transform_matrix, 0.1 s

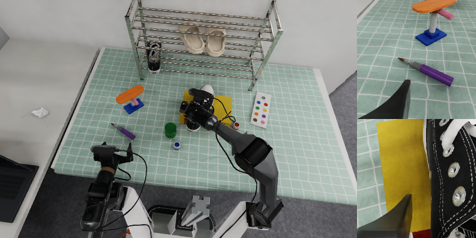R 398 -13 114, 54 -13 -83, -23 -97 0, 97. L 177 311 125, 91 8 -41, 8 -100 -1, 100. Camera -117 40 910, 50 3 -87, 11 -99 3
right matrix: 0.810 -0.227 0.541 0.398 -0.187 -0.974 -0.128 -0.013 0.556 0.003 -0.831 0.114; gripper: 0.097
left matrix: 0.410 0.080 0.908 0.177 0.024 -0.997 0.077 0.311 0.912 -0.010 -0.411 0.125; gripper: 0.100

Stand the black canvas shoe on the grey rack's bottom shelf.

right matrix: 0.808 -0.239 0.538 0.396 -0.190 -0.971 -0.147 -0.018 0.558 0.017 -0.830 0.123; gripper: 0.100
left matrix: 0.372 0.094 0.924 0.209 0.207 -0.978 0.017 0.299 0.905 0.185 -0.383 0.151
